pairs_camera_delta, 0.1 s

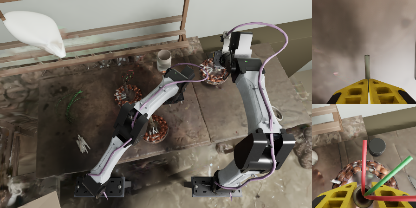R 269 -195 759, 3 -37 93, 100 1 -2, 16. L 67 -16 909, -8 28 96, 98 -14 12, 1. Camera 867, -1 -39 -92

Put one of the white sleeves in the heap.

R: position x=+0 y=-9 z=-5 rotation rx=+2.5 ry=+0.0 rz=+0.0 grip=-16 | L: position x=-49 y=-4 z=-60 rotation rx=+2.2 ry=+1.3 rz=-2.1 grip=-1
